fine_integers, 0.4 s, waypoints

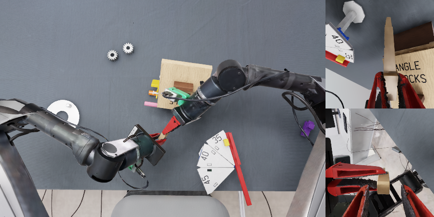R 300 -15 272, -54 65 -54, 24 -50 -83, 33. L 278 16 261, 21 -48 -85, 70 68 -22, 15. Camera 279 0 995, 11 1 -99, -2 -100 -1
30024,-1489,27182,-20955,-5975,4762,3287,27774,1593,26101,9766,25228,-5443,1529

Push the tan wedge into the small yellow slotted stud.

28773,-156,26301,-20884,-5938,4900,3220,27784,1605,26102,9782,25222,-5435,0
